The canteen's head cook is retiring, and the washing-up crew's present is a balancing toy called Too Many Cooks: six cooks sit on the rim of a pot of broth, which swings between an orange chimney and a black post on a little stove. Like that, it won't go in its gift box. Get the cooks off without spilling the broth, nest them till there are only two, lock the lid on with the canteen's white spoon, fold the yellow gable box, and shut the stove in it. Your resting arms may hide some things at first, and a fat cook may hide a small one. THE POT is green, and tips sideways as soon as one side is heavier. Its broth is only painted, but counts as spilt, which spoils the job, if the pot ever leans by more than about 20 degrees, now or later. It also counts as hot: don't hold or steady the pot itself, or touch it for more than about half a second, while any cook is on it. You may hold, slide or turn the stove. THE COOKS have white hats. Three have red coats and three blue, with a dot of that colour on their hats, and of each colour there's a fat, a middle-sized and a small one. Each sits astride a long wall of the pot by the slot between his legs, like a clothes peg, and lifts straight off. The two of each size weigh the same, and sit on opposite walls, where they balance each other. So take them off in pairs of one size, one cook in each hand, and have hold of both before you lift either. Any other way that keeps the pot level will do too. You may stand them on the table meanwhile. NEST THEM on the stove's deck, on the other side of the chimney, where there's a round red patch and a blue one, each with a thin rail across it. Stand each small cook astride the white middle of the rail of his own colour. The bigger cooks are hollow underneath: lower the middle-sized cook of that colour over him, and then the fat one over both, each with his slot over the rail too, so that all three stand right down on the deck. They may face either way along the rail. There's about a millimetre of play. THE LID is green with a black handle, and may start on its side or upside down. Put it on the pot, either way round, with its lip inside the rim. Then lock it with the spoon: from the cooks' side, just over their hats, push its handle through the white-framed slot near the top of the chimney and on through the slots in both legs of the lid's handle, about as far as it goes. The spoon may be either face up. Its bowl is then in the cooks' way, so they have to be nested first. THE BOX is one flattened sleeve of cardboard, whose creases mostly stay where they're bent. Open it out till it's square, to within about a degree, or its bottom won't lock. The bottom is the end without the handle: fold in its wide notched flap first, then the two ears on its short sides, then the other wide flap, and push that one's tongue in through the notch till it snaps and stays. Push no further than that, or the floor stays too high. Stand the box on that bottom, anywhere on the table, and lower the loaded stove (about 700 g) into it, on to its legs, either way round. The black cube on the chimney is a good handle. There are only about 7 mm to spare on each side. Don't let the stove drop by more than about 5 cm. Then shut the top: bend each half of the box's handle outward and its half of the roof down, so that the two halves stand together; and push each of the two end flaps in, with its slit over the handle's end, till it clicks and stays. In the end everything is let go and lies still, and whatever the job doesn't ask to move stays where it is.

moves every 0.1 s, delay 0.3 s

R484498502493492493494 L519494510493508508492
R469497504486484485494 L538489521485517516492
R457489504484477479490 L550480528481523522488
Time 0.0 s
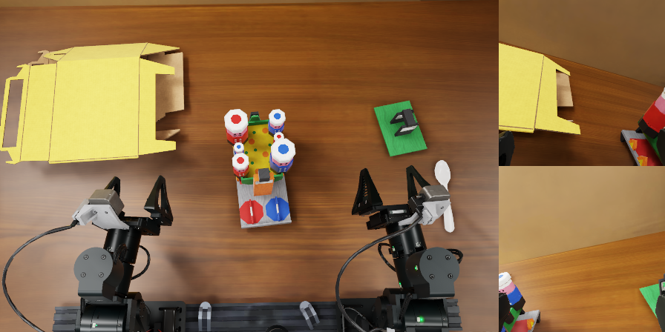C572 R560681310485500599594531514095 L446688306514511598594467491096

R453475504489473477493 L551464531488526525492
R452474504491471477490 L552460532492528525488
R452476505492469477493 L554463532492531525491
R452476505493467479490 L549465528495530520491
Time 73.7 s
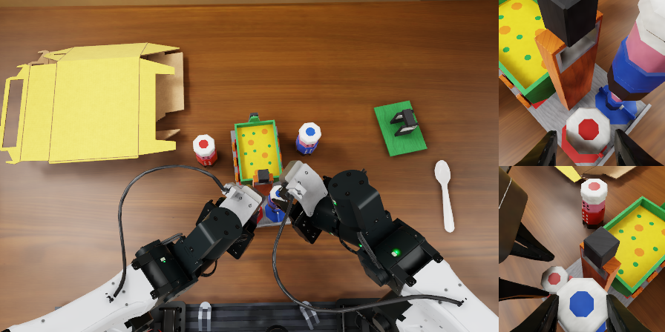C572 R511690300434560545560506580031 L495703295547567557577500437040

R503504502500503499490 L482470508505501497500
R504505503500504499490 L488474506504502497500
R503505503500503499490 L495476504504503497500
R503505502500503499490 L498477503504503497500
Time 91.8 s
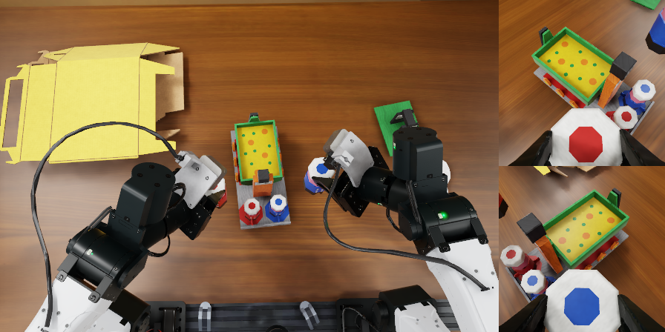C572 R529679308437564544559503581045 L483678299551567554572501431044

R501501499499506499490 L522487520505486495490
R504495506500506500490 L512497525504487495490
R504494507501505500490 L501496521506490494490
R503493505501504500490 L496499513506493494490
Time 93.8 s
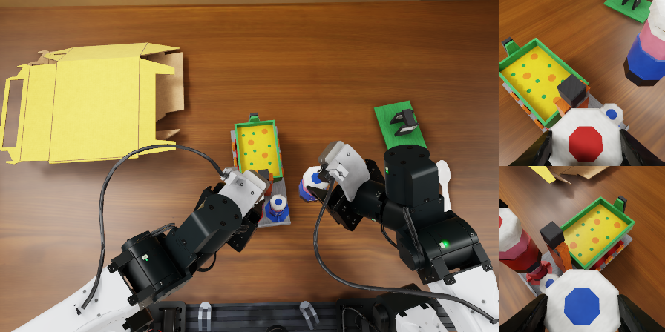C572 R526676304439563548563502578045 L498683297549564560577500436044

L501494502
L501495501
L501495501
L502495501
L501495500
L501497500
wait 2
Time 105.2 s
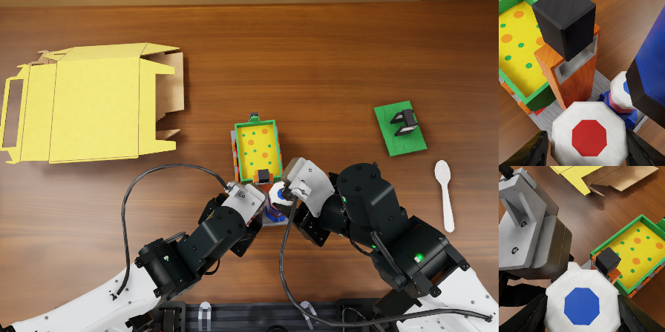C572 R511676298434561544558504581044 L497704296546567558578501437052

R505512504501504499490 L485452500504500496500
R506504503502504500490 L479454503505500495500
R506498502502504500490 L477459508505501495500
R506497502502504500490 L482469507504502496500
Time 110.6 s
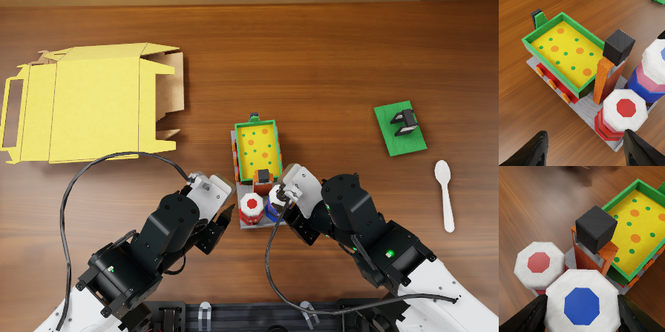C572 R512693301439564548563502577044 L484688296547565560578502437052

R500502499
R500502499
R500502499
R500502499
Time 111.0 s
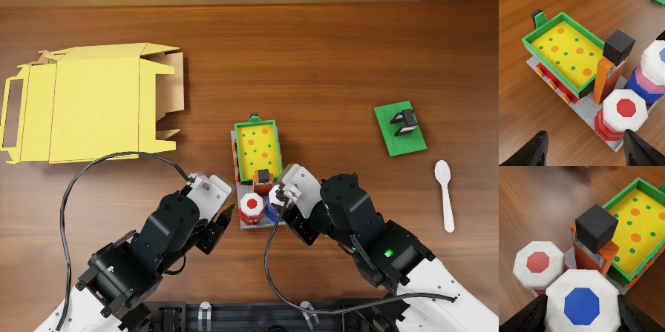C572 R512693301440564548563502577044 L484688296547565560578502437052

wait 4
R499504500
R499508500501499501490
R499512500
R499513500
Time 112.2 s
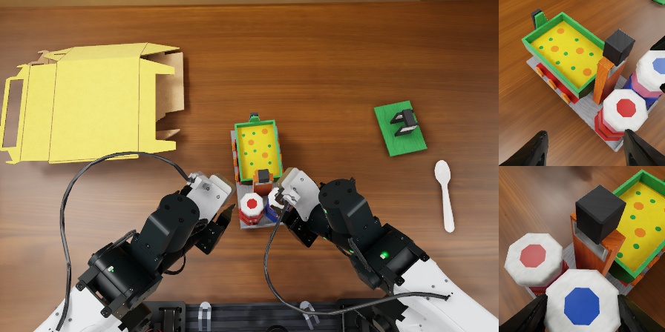C572 R512698300440563548563501577044 L484688296547565560578502437052

R499506500
R499505500
R499506500
R500508500
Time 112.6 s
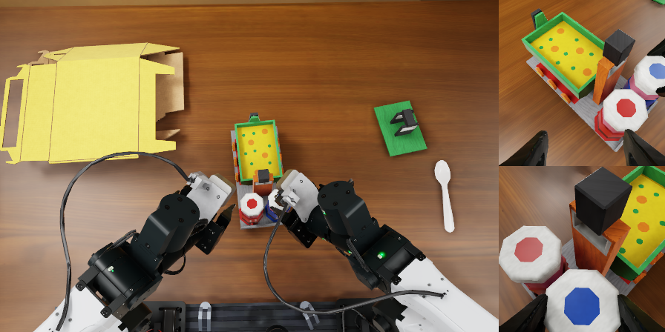C572 R512700301440563548563501577044 L484688296547565560578502437052

R499505500
R499502500
hold
hold
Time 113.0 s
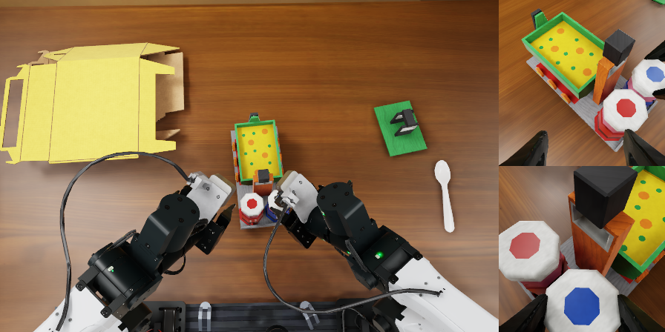C572 R512702301439563549563501578044 L484688296547565560578502437052

hold
hold
hold
hold
hold
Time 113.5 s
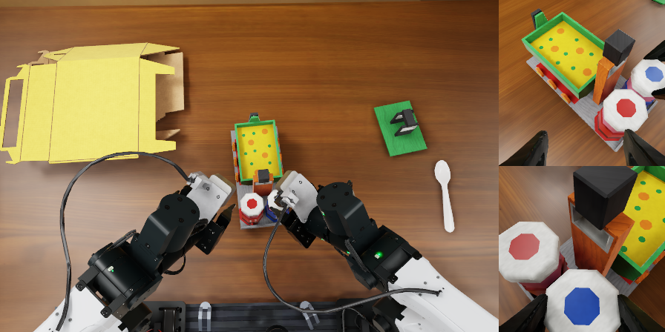C572 R512702301439563549563501578044 L484688296547565560578502437052

hold
R501501500500500500514
R501500500500500500508
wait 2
R501493498
R501487498
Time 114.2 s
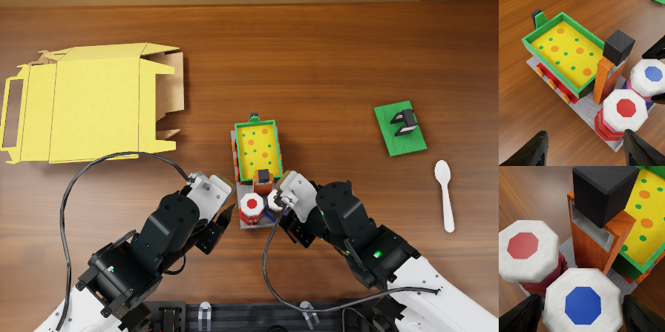C572 R512702301440563548563501578052 L484688296547565560578502437052

R503474498
R504461500503500503500
R515459513503504503500
R529466524501508502500
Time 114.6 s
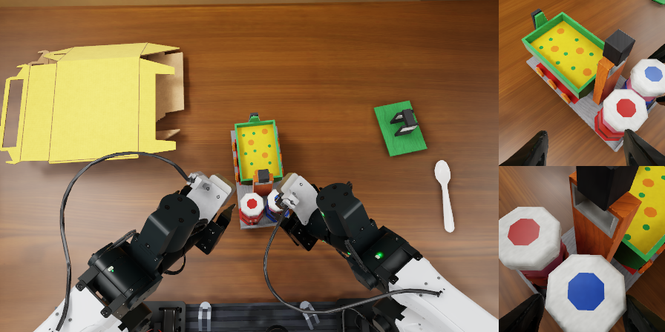C572 R514704298442568545563502577052 L484688296547565560578502437052

R540479533499511499500
R543485535498510498500
R544488537497509497500
R544489538497509497500
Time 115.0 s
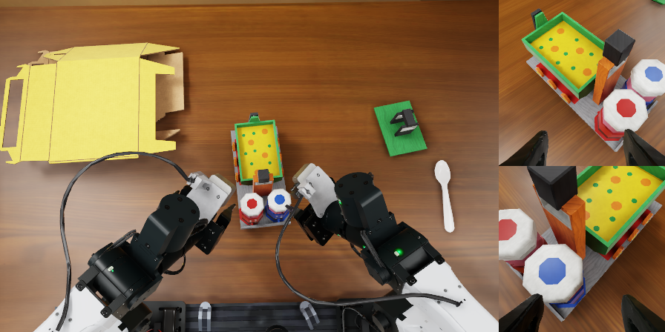C572 R522697302447569549570503571052 L484688296547565560578502437052

R545490538497509497500
R546489539498509497500
R547490540497510496500
R548491540497510496500
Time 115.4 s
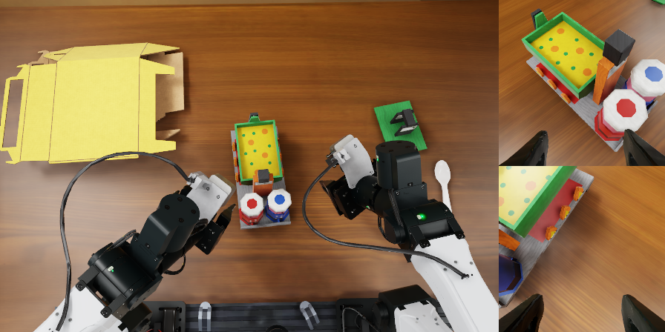C572 R542699315461578550583506556052 L484688296547565560578502437052

R549491541497511495500
R552492541497512494500
R552494540496512494500
R553497538496513493500
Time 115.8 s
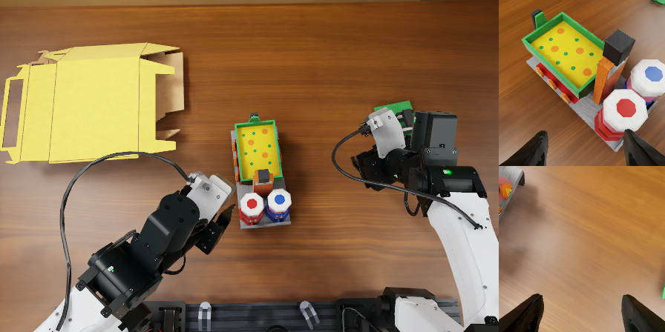C572 R559699326471583548590507543052 L484688296547565560578502437052

R547502534497512493500
R542506529497512493500
R533506522497509494500
R528503519499508495500
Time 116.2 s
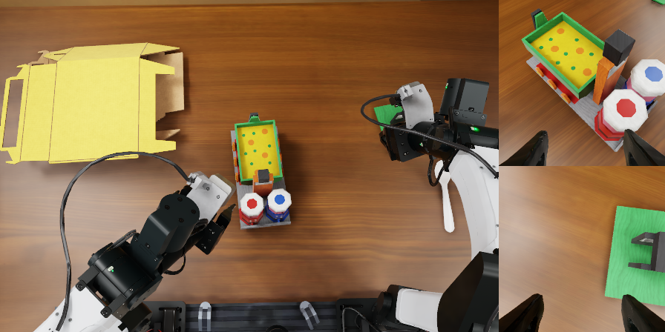C572 R572701336480587545595505531052 L484688296547565560578502437052

R521498515500506496500
R517496513501506497500
R512493511502504498500
R510492509502504498500
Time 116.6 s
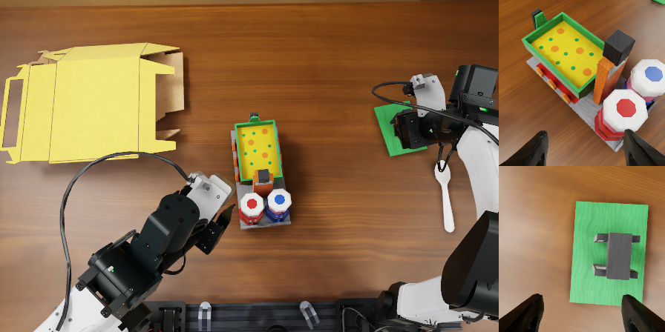C572 R581705341488591541597502524052 L484688296547565560578502437052

R509492509502503498500
R508492509502503499500
R507492508502503499500
R507492507502503499500
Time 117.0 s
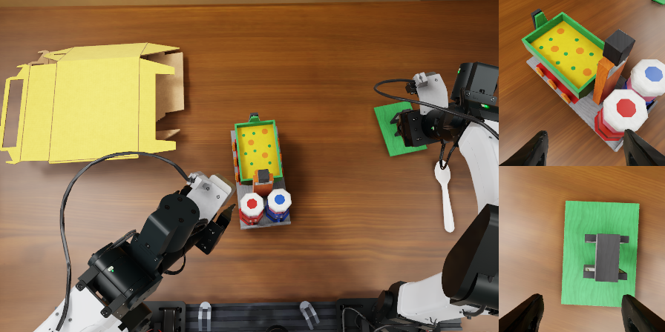C572 R582706342489591540597501523052 L484688296547565560578502437052

R506494505502503499500
R504497503
R502499502
R501499502
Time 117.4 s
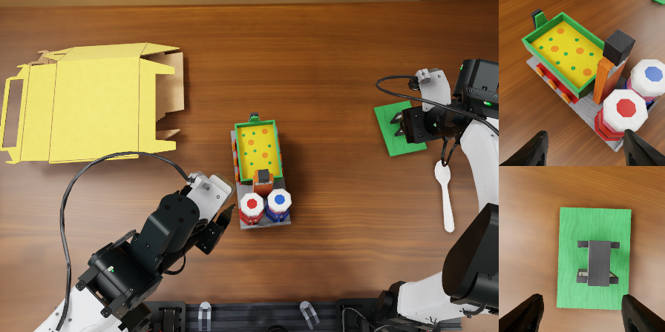C572 R584704344490590542598500521052 L484688296547565560578502437052

hold
hold
hold
R501508510
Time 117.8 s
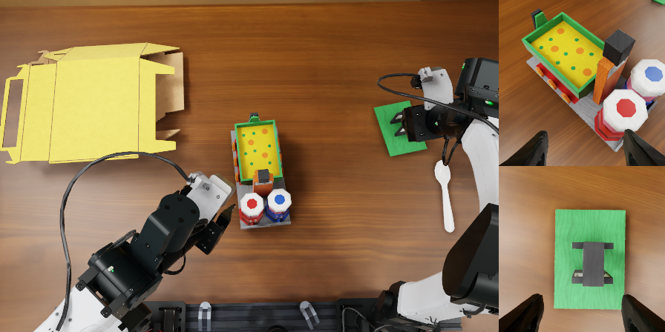C572 R584704344491590542598500520052 L484688296547565560578502437052

R502515517
R502516515
R499517505498499501493
R497515501498499501493
R496516499
R496514496497499502500
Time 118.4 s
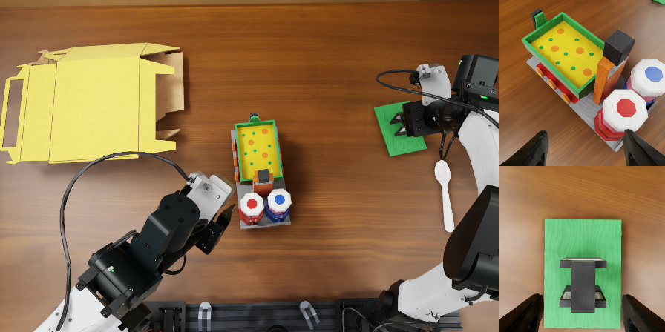C572 R586709349492590542598500519049 L484688296547565560578502437052

R495515494497499502489
R494516492497499502489
R494516492497499502494
R495512493497499501500
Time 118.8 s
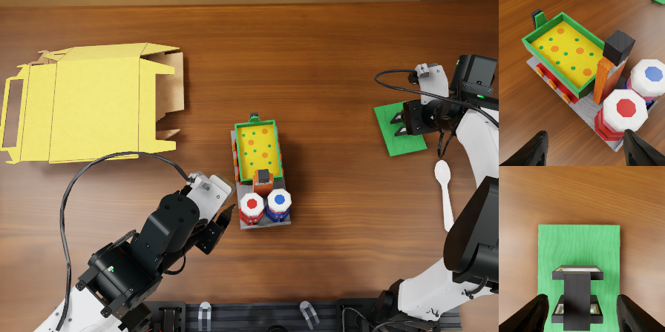C572 R586711350492590543598500519043 L484688296547565560578502437052

R496507497498499501500
R496506497
R496505497
R496504497
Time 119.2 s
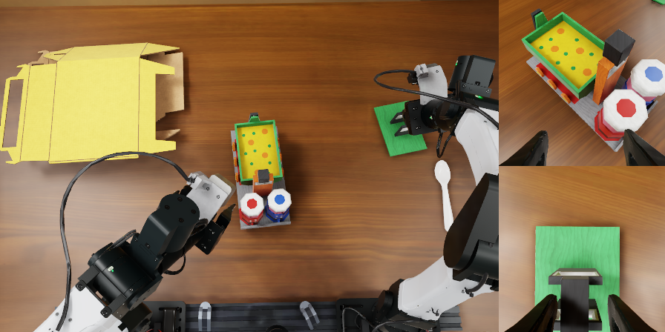C572 R586712351492590543598500519035 L484688296547565560578502437052

R496504497
R496504497
R496504497
R496504497
R497504497
R498504497
R498504497
R498504497
R498502498
hold
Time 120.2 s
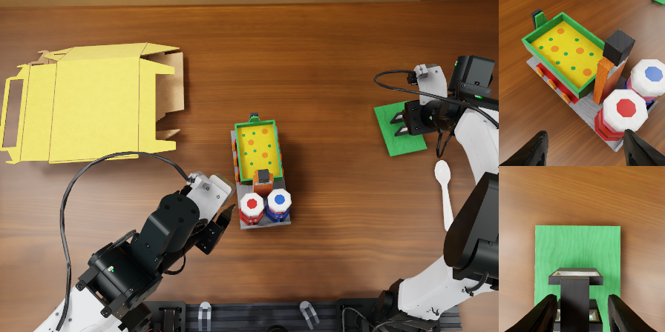C572 R586712351492590543598500519035 L484688296547565560578502437052

hold
hold
R499500500501500501475
R499500499501500501475
R499499499500500500488
